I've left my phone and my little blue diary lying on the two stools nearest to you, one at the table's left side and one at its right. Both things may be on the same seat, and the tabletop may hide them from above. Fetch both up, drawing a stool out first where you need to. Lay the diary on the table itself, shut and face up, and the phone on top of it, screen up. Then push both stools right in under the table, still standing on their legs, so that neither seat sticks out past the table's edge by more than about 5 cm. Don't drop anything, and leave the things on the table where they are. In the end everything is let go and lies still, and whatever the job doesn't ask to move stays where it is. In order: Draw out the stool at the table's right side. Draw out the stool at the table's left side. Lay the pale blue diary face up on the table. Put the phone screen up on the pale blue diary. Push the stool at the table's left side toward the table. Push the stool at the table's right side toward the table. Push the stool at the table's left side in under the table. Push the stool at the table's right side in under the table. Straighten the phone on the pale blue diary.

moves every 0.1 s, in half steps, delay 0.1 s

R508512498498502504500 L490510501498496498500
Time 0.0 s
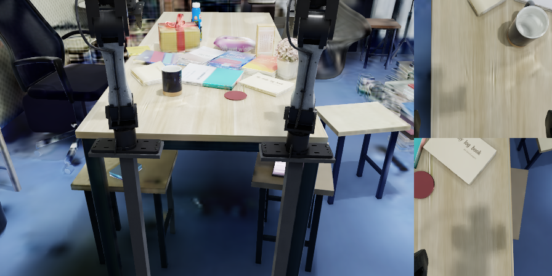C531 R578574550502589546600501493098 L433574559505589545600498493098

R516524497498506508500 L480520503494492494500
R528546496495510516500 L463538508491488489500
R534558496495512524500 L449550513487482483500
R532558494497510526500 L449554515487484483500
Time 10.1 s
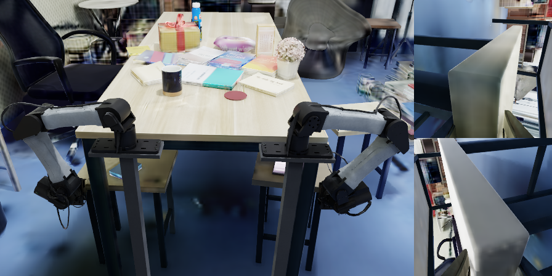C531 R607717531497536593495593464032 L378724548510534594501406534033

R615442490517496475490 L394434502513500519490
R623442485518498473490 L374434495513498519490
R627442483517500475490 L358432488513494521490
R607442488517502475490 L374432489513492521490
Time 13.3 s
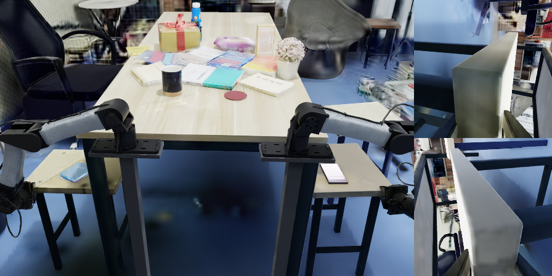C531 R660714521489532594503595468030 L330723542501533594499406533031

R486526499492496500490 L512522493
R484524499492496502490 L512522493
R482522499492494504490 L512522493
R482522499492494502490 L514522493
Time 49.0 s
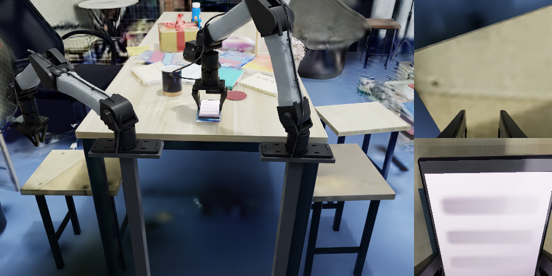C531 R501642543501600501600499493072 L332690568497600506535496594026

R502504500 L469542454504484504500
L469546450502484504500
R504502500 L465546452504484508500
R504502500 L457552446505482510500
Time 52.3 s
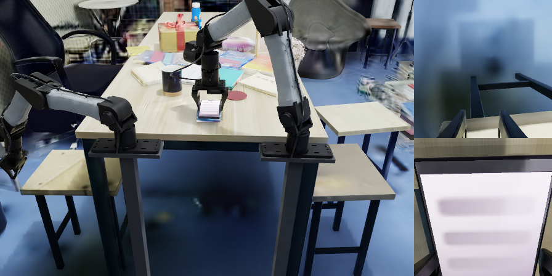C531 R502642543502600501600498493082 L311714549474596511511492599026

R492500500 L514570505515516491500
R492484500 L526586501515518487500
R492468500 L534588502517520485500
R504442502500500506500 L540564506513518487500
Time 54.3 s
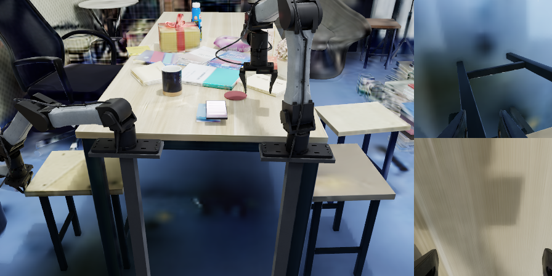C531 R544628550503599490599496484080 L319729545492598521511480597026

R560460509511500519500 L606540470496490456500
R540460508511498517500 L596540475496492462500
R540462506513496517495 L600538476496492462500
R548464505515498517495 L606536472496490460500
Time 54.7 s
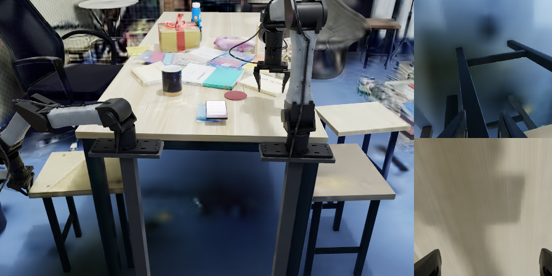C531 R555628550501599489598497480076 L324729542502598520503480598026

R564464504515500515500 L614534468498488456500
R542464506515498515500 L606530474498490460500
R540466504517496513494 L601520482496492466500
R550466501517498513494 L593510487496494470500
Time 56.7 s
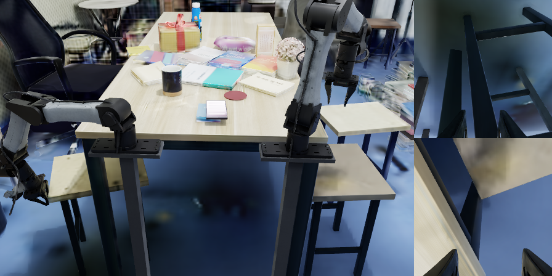C531 R609634536496600494593501464049 L345733531525595516482488598026

R559526485512490499500 L430440506503502514500
R545516490510490501500 L426444506503502516500
R540520492510486501500 L419428521507502520500
R542528492512486499500 L418414529507502520500
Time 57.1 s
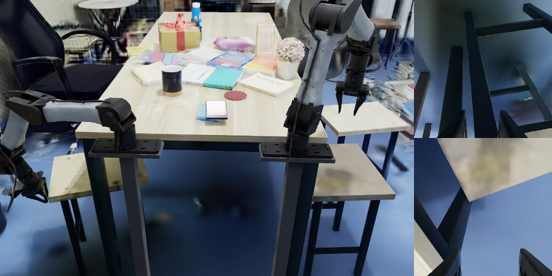C531 R617641531496600494593501464046 L344729532527595516483489598026

R549540485512486499500 L416400537509502521500
R535528490510486501500 L422414534509502521500
R531532492510484499500 L427432552515502523500
R530540496512482499500 L438446573521504521500
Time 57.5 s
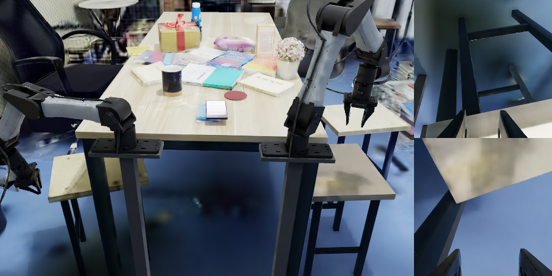C531 R624649526497600494594501467046 L338721535524595519483485597026

R533552488510482501500 L445452593527504522500
R523536491508484500500 L445456581525504521500
R520536493510482501500 L450460575525502519500
R520542495512482499500 L448460575525500517500
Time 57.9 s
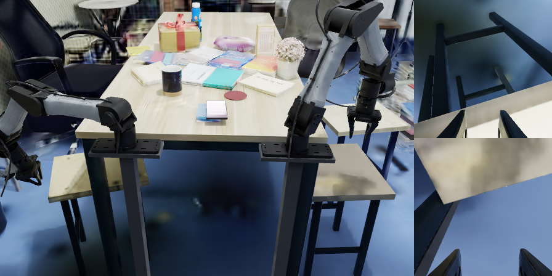C531 R627660522496600493596502472046 L336718545521594527487475596026

R521558489510480501500 L445458583527500520500
R512540495510484503500 L454468570523500517500
R512540497510482501500 L473480553517500511500
R514546497512480497500 L476486539514498509500
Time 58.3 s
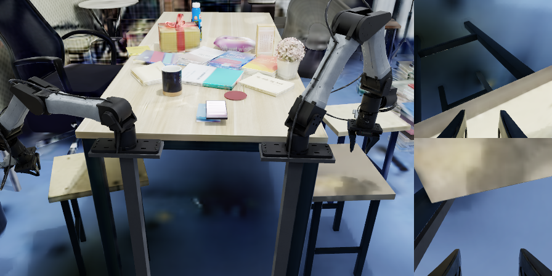C531 R628671518496600493597503478046 L332714555515591538490463592026

R511560491512480499500 L472488534512498509500
R504542492510482503500 L474490527510498509500
R506540494510482501500 L481496519506498506500
R512546497512480497500 L487502509
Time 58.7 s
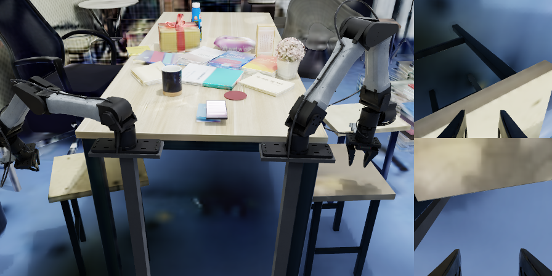C531 R627682513495600493599503484046 L330712560513589543490458590026

R507560490512480497500 L486504507502498506500
R502544494510482501500 L486504505502498506500
R504538498512482499500 L488504505
R516534507514484495500 L492504504
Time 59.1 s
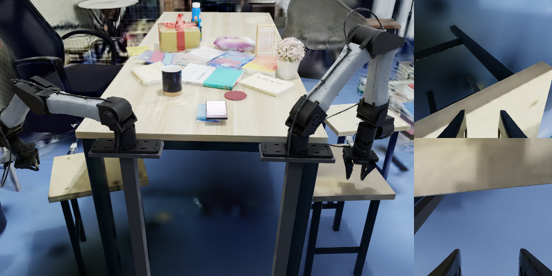C531 R626692509496600493600503491046 L329712560512589544490457590026

R512534505512486495500 L494504502
R508528504512486497500 L496504502
R514520509512488497500
R517514511512490497500
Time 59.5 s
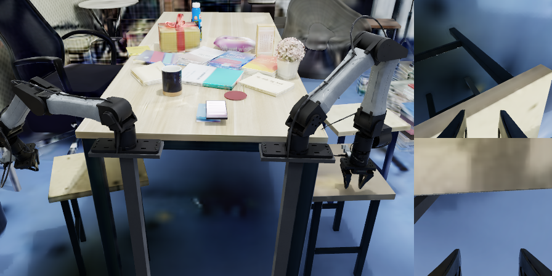C531 R624700506497600494600502496046 L329713561511589544490457590026

R521510517512492497500
R523508521512492497500
R525506523512494495500
R531506526514494493500
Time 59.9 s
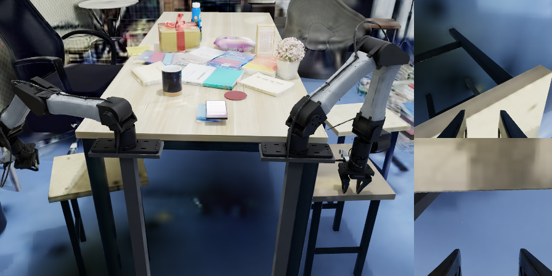C531 R623704505496600493600504498046 L329712561511589544490457590026

R533506526514496493500
R531502526512496495500
R533496526512496495500
R538490530514496493500
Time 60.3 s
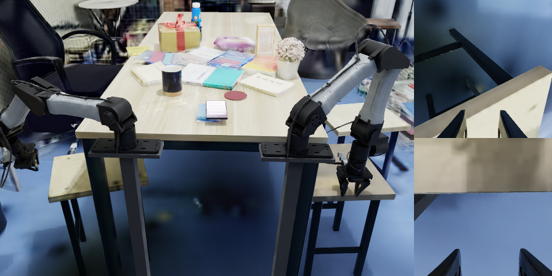C531 R622706504496600493600504499046 L328712561511589544490457590026

R540490530514496493500
R540490530514496493500
R540490530514496493500
R533490526512498495500
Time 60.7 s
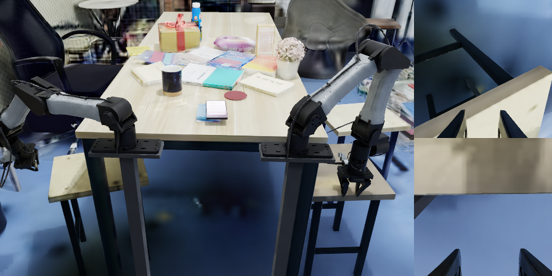C531 R624706505497600494600503499046 L328713561511589544490457590026

R521490521510498497500
R513492517508498498500
R509492513506500498500
R510492509
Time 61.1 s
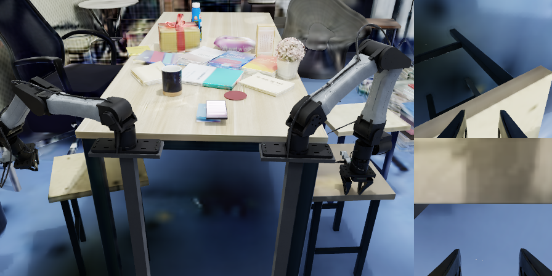C531 R626706507498600497600502501046 L328713561511589544490457590026

R510492505
R508492502
R508494502
R504496500
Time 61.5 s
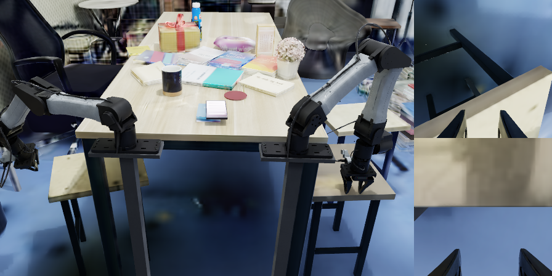C531 R627705507499600499600501500046 L328713561511589544490457590026

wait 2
R498508498 L506502496496498498500
R496516498 L512506493492496496500
R490538495 L531522486481492489500
R482558491 L547536479471486482500
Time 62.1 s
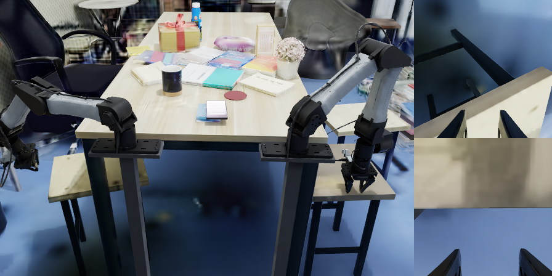C531 R628705508501600500600499500046 L329713561511590542490459590026

R467580484496500506500 L543562478475488485500
R453590479495500510500 L529586482482490491500
R459568482495500510500 L517570483488492493500
R466548502499498510500 L533552490493496490500
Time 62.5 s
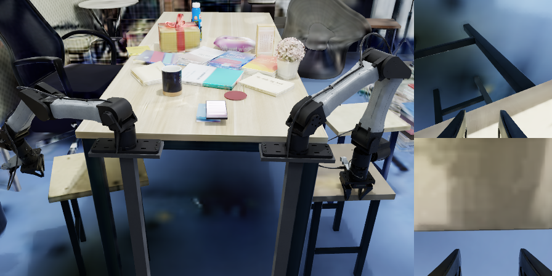C531 R628715508503600500600497500046 L333722560514593534484468594026

R474536527506498508500 L540530504498498492500
R476530539512498509500 L549516517502502492500
R466524542513498511500 L571512518503502484500
R460522542511500513500 L561494521505504484500
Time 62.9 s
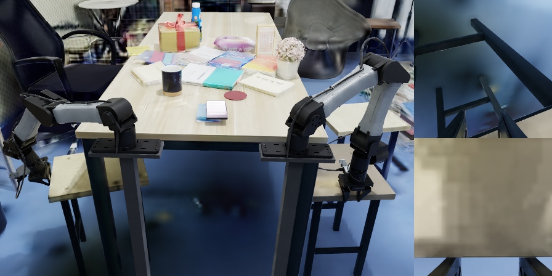C531 R628718511503600503600497501046 L338730559515594532483470594026

R459520554513498513500 L569492526505506480500
R456520564513500511500 L578496532505510478500
R458520568513500511500 L584498537507510476500
R458520568511502513500 L590498543505512476500
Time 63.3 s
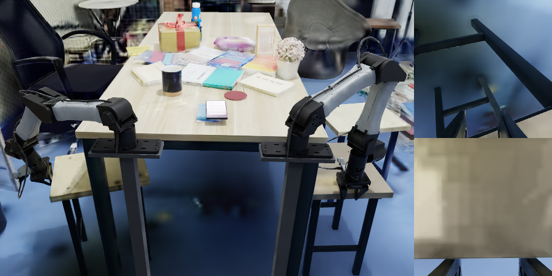C531 R627718514503600503600497499046 L340730559515594532482471594026

R462518564511502511500 L593498549503512476500
R465518554511502511500 L599496556501514478500
R467518546511502511500 L601496558499514478500
R472518534511502511500 L603494560497514480500
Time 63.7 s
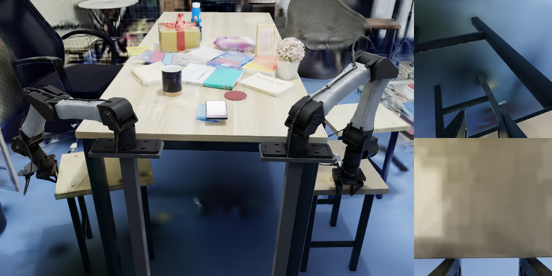C531 R625718520502600503600498498046 L345730565518593531484471595026

R472518530509500511500 L601494560497514480500
R474518527509500511500 L603492562495514482500
R474518527510500509500 L602492566493516482500
R475516519508500508500 L602490570497518484500
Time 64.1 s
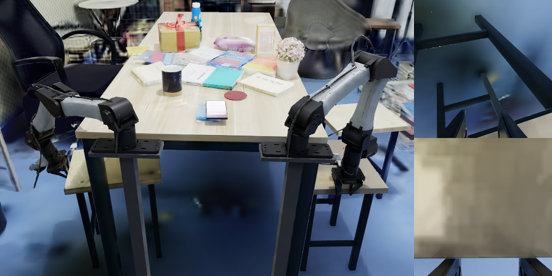C531 R625718520502600503600498498046 L354730573521594527489475596026

R473514509506500508500 L602496574503518484500
R473508484500502506500 L609506564509518482500
R472502460492504506500 L611508560513520483500
R474472456490504505500 L619512549509520480500
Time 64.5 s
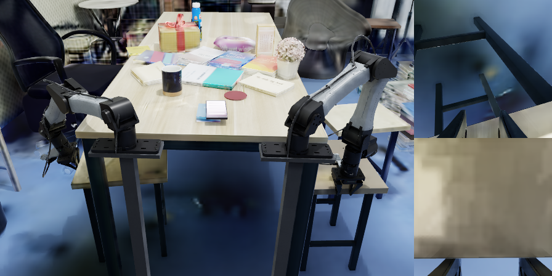C531 R625718520502600503600498498046 L361728585521594526498474596026

R484442459490502503500 L630510539503518476500
R497440474492500500500 L621506529499516476500
R513438489496502498500 L625504521495514474500
R509436490494506502500 L625502513491512475500
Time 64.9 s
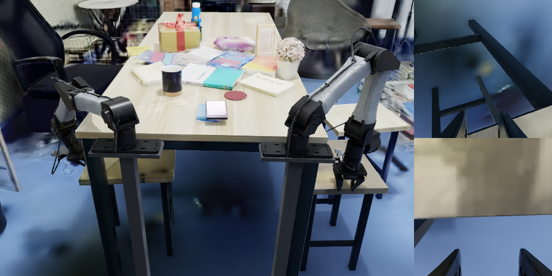C531 R624709517501600503600500496046 L369729592522594527504471596026

R503444488494506504500 L614502506491510475500
R525458511500518502500 L618500497491508473500
R537474526504530504500 L623498487492506471500
R536486528504530502500 L611496484491504473500
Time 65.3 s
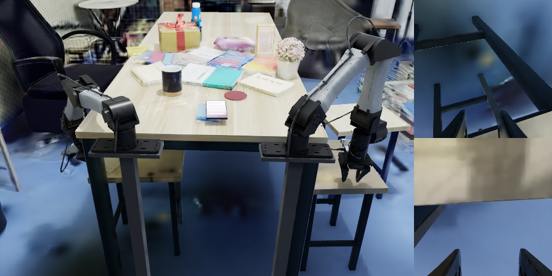C531 R627700518499600502600501492046 L378730593526594524505474596026

R546490543510536503500 L616494472490500467500
R545494547510542507500 L622490465490498461500
R538500540510536507500 L608488468492498463500
R536506542510540509500 L606484466492496458500
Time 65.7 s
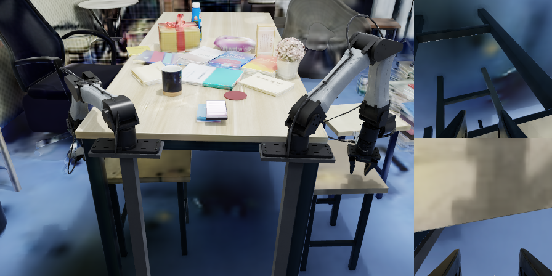C531 R637696526501600507597501476046 L387730590531593521501478597026

R526516540509544515500 L604476462493492454500
R516522529507536512500 L590474469496492458500
R520524535507540512500 L579472476498494462500
R522526539507542516500 L569470484500494466500
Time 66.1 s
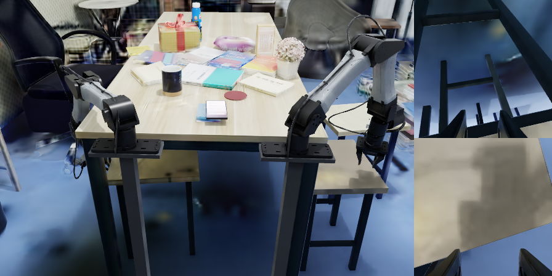C531 R646694534502599514592503460046 L396731584542589518494482598026

R514528531505536514500 L557468491502496470500
R518528537507538514500 L548468497501498474500
R522534541509542517500 L544470500503500478500
R531540552511550517500 L540470502503500478500
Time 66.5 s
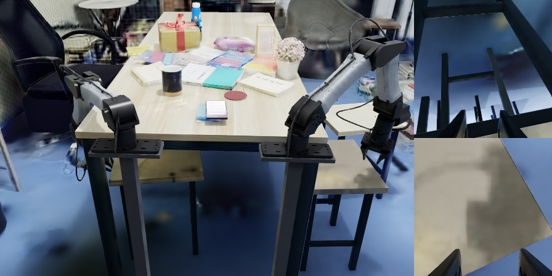C531 R653693540502598519583508445046 L398730582546587518492484598026

R533542556511552517500 L540472502503500480500
R529546556511554517500 L540472502503500480500
R525548557513554517500 L540470502503500480500
R519552557513554519500 L538472504503500480500
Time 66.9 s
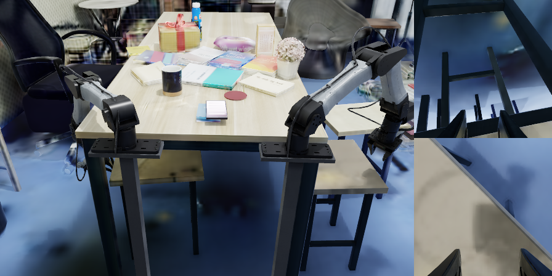C531 R664695549506596526567516427046 L399730582547587518491485598026

R519556555513554521500 L530476510505500484500
R517558553511552521500 L523480513507500488500
R511558547509548519500 L521482513507502490500
R502554536507540518500 L521482513507502490500
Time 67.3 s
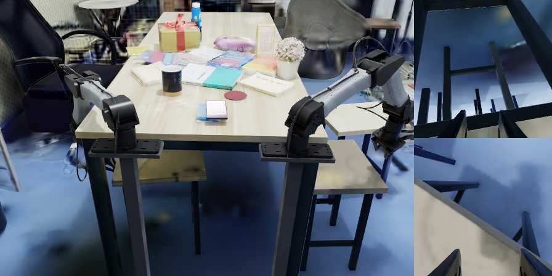C531 R672698559510594533546525415046 L401729581550585517490486598026

R496552530505534516500 L517484513506502492500
R495550524503528514500 L515484513506502492500
R491550520503524514500 L515484513506502492500
R487550517501520514500 L511486513506502494500
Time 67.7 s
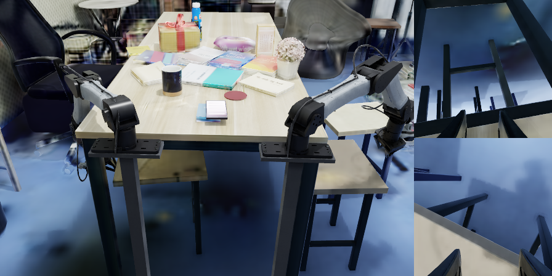C531 R677699564513593536531531410046 L402729581551584518490486598026

R485550513499518512500 L509486513504500494500
R481548511499514512500 L507488512504500496500
R481548511499512510500 L505488512
R483548511497512510500 L503490512
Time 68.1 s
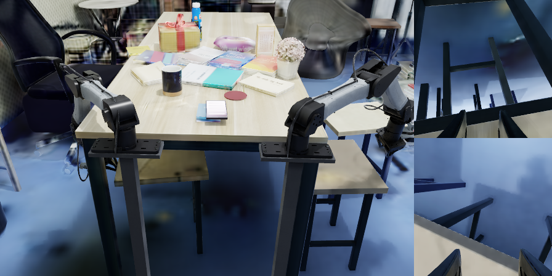C531 R679700567514592537523534409046 L403728581552583518490485598026

R483550509497512510500 L501492510
R478550505497508510500 L500498504
R474548501495506510500
R472546496495504510500
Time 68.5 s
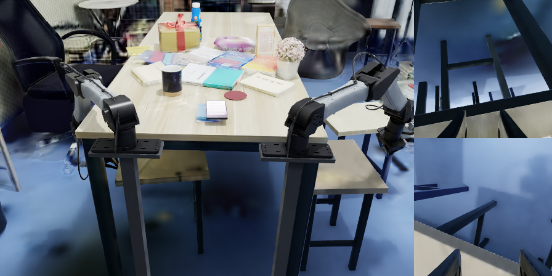C531 R681701569515591538518535408046 L404727582554582519490484598026

R474544499496502508500 L498504500
R474544499496500508500 L498504500
R474544497496500508500 L498504500
R474540497496500508500 L498504500
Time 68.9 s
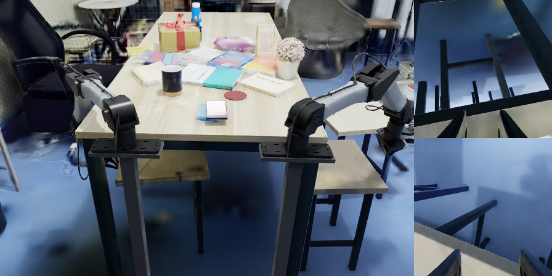C531 R680702569514592538517535408046 L404726582554582520490483598026

R484524497 L498504498
R496508500 L498504498
R504496502 L498502498
R506494502 L498502498
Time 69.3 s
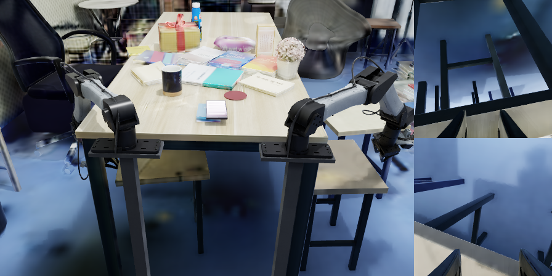C531 R677707568511593536516534407046 L404726583554582520490483598026

L498502498
L498502498
L498502498
L498502498
R498506506498500496500 L486500495500498502500
R493512514496500496500 L472498492500494502500
R489532523492498494500 L445494487502486502500
R484552527490498491500 L417488479502480504500
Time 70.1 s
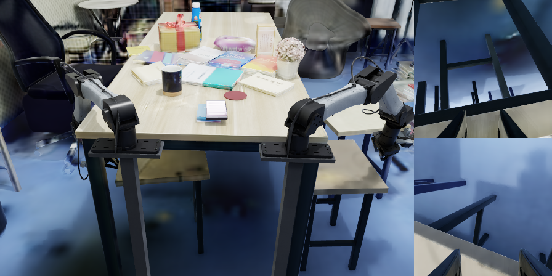C531 R677707571512592537517535408046 L404726583554582520489483598026

R483558517488500493500 L409486479504478506500
R488564501488502497500 L391478478503478510509
R500562494492504496500 L385468484503478514509
R505560488494504496500 L376460489505480518500
